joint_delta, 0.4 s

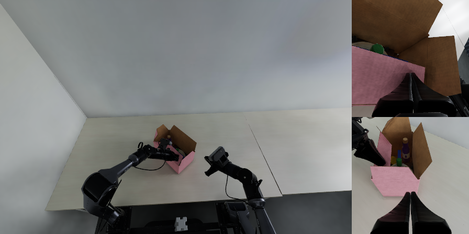R joints 1 47 -34 47 48 -63, 228 -185 256, 62 50 -61, 63 -78 0, 0. L joints -35 96 -58 -63 34 43, 284 -21 172, 17 -72 -67, -56 -63 54, 0. Camera -76 10 987, 64 -4 -77, -4 -100 2

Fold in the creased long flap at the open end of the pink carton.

L499520496479475521500
